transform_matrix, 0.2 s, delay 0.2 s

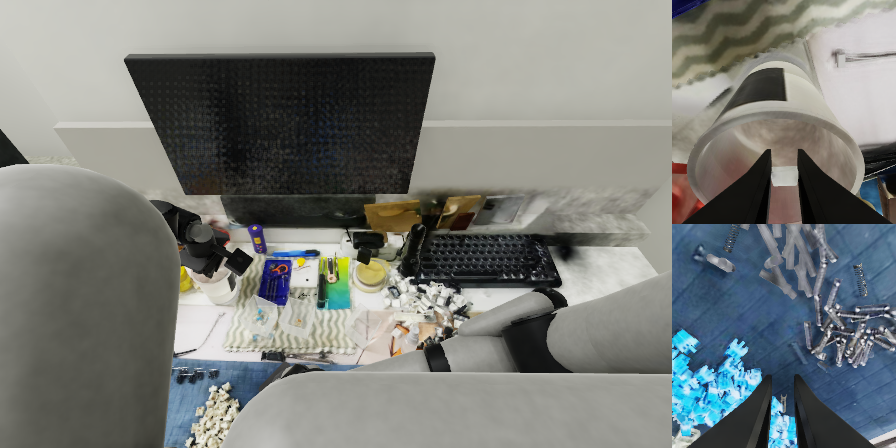R 228 141 17, 1 -1 -100, 66 75 0, 14. L 487 351 92, 1 9 -100, -93 37 2, 16. Base. Camera 63 62 715, 68 1 -74, 1 -100 0
right matrix: -0.751 0.660 0.008 0.228 0.660 0.751 -0.005 0.141 -0.009 0.001 -1.000 0.017; gripper: 0.014
left matrix: -0.369 -0.929 0.013 0.487 -0.925 0.368 0.091 0.351 -0.090 0.021 -0.996 0.092; gripper: 0.016
base: 0.000 0.000 0.000

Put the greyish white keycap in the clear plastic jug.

right matrix: -0.756 0.655 0.015 0.236 0.655 0.756 -0.006 0.133 -0.015 0.005 -1.000 0.017; gripper: 0.015
left matrix: -0.369 -0.929 0.014 0.488 -0.925 0.368 0.091 0.351 -0.090 0.021 -0.996 0.078; gripper: 0.000
